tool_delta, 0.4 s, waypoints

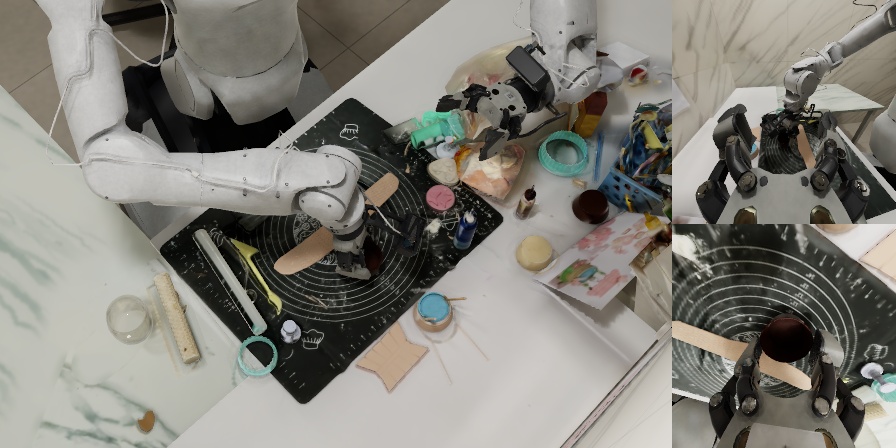R 47 1388 633, 25 97 -7, -30 1 -95, 69. L 196 1136 741, -79 -18 -59, -60 0 80, 90. Camera 1424, 0 89 45, 100 0 0

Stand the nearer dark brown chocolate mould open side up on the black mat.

R498500508500500500460 L499499501499500500499
